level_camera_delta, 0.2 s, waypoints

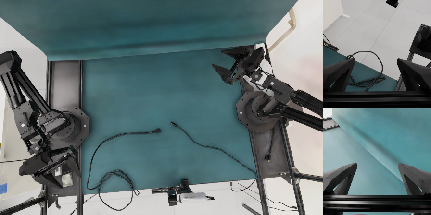R 235 761 374, -82 19 55, 55 -3 83, 66. L -335 739 -97, 46 45 -77, -85 -2 -52, 66. Camera 1007, -1 98 22, 100 1 0

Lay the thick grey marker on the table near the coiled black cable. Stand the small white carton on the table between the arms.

R514507521498509499500 L468501486504517502500
